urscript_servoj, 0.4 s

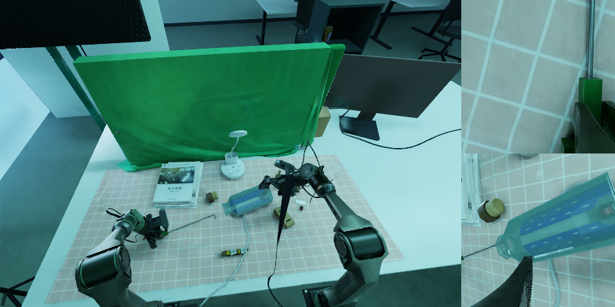R joints 4 100 -79 33 60 -3, 394 -166 165, 25 48 -84, -6 -86 -51, 99. L joints 14 98 -51 -17 46 101, 292 334 23, 9 -21 -97, -95 -32 -2, 14. Camera -42 31 916, 66 -4 -75, -8 -100 -2
servoj([0.0682, 1.7483, -1.3859, 0.5794, 1.0391, -0.0516]) # right
rq_move(2) # right
servoj([0.2367, 1.7102, -0.8963, -0.2914, 0.8012, 1.7554]) # left
rq_move(219) # left

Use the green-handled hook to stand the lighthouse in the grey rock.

rq_move(0) # right
servoj([0.2382, 1.7175, -0.8938, -0.2959, 0.8036, 1.7593]) # left
rq_move(181) # left
